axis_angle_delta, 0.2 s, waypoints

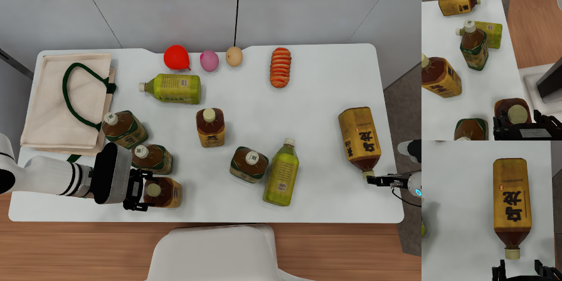R 241 -440 89, 21 1 -98, 8 -100 0, 53. L 202 162 203, -5 -46 -89, -99 10 0, 53. Camera 155 -6 848, 25 4 -97, -1 -100 -4

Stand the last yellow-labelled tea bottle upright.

right position: 0.6 0.5 -2.7; rotation: 0.43 -0.26 0.86 0.6; gripper: 5.4
left position: 0.0 0.0 0.0; rotation: 0.93 0.16 0.34 0.1; gripper: 5.4
